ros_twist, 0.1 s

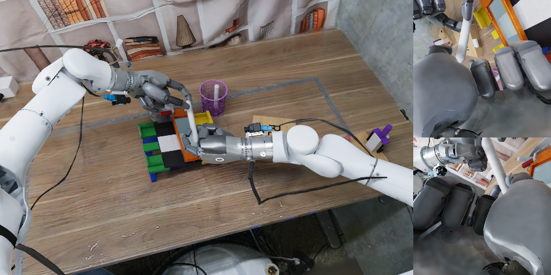R 534 -14 173, 95 28 -14, 27 -95 -13, 13, tips -31 -158 224, -28 -178 225, -10 -145 131, 11 -149 125, 27 -153 115. L 582 -7 222, -61 -64 -46, 74 -27 -61, 39, tips -31 141 236, -30 188 236, -4 146 139, 19 148 135, 33 153 123. Camera 48 86 875, 53 -15 -83, -27 -96 0

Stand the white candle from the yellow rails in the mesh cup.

right_twist: {linear: {x: 0.000, y: 0.000, z: 0.000}, angular: {x: 0.00, y: 0.00, z: 0.00}}
right_gripper: {position: 0.000}
right_thumb: {thumb_x: 0.000, thumb_y: 0.000, thumb_z: 0.000}
right_index: {index_x: 0.000, index_y: 0.000, index_z: 0.000}
right_middle: {middle_x: 0.000, middle_y: 0.000, middle_z: 0.000}
right_ring: {ring_x: 0.000, ring_y: 0.000, ring_z: 0.000}
right_little: {little_x: 0.000, little_y: 0.000, little_z: 0.000}
left_twist: {linear: {x: -0.022, y: -0.018, z: -0.010}, angular: {x: 0.00, y: 0.00, z: 0.00}}
left_gripper: {position: 0.041}
left_thumb: {thumb_x: 0.000, thumb_y: 0.000, thumb_z: 0.000}
left_index: {index_x: 0.000, index_y: 0.000, index_z: 0.000}
left_middle: {middle_x: 0.000, middle_y: 0.000, middle_z: 0.000}
left_ring: {ring_x: 0.000, ring_y: 0.000, ring_z: 0.000}
left_little: {little_x: 0.000, little_y: 0.000, little_z: 0.000}
